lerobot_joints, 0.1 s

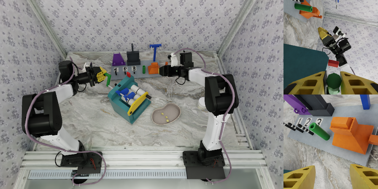R joints 9 117 76 -2 -36 7, 497 -126 101, 49 67 -56, 45 -74 -49, 40. L joints 6 98 52 21 73 -78, 401 198 203, 39 -91 -13, 24 -4 97, 15. Camera -112 -3 855, 50 1 -86, 0 -100 -1
{"right_j1.pos": 9.3, "right_j2.pos": 117.5, "right_j3.pos": 76.3, "right_j4.pos": -2.2, "right_j5.pos": -36.0, "right_j6.pos": 7.4, "right_grip.pos": 43, "left_j1.pos": 6.4, "left_j2.pos": 98.1, "left_j3.pos": 52.1, "left_j4.pos": 21.4, "left_j5.pos": 73.0, "left_j6.pos": -77.6, "left_grip.pos": 16}

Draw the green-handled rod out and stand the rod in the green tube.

{"right_j1.pos": 9.3, "right_j2.pos": 117.5, "right_j3.pos": 76.3, "right_j4.pos": -2.2, "right_j5.pos": -36.0, "right_j6.pos": 7.4, "right_grip.pos": 43, "left_j1.pos": 7.7, "left_j2.pos": 98.7, "left_j3.pos": 52.3, "left_j4.pos": 21.1, "left_j5.pos": 70.8, "left_j6.pos": -78.3, "left_grip.pos": 0}
